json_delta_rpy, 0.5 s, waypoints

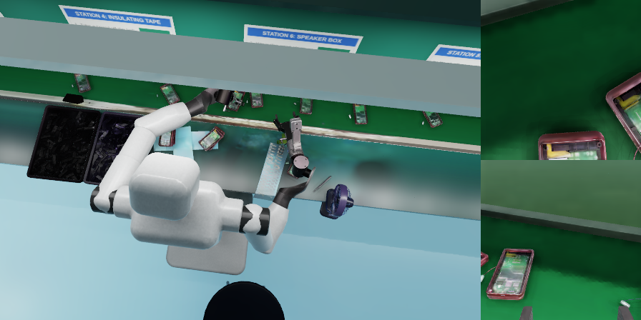R 472 -318 102, 92 28 -28, 29 -96 0, 71. L 556 -81 3, 34 -9 -94, -23 -97 1, 58. Camera -35 -198 1336, 23 4 -97, 14 -99 -1

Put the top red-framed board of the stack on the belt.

{"left": {"position": {"x": -4.2, "y": 0.5, "z": 12.1}, "grip": 1.00}}
